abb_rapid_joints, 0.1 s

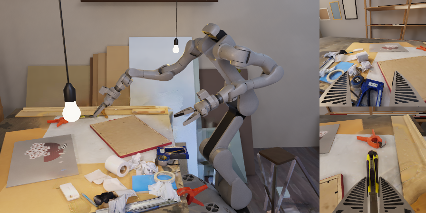R joints -25 -32 -9 -79 50 -56 -20, 715 -398 47, 67 -9 -73, -17 -99 -4, 31. L joints 127 -4 -9 -163 -4 17 -7, 339 259 207, 93 0 -37, -1 -100 -1, 119. Camera 982 1685 855, -32 -88 -34, -94 34 0
T_ROB_R: MoveAbsJ [-25.2,-32.1,-8.6,-78.9,50.3,-56.2,-19.9], vmax, fine, tool0;
T_ROB_R: g_MoveTo 30.7;
T_ROB_L: MoveAbsJ [127.3,-3.6,-8.5,-162.7,-4.4,17.1,-6.7], vmax, fine, tool0;
T_ROB_L: g_MoveTo 118.6;

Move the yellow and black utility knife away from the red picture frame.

T_ROB_R: MoveAbsJ [-24.6,-31.3,-9.8,-76.7,48.9,-54.2,-19.4], vmax, fine, tool0;
T_ROB_R: g_MoveTo 0.1;
